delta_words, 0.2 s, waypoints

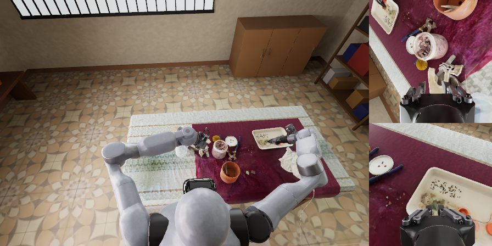R 612 1118 743, -32 83 46, 83 0 56, 12. L 114 993 667, 35 82 45, -56 57 -60, 39. Camera 1173, -1 77 64, 100 1 0

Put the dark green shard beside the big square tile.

R left 7 up 2 near 17 ccw 1 close 5 L right 0 tipaway 0 open 1
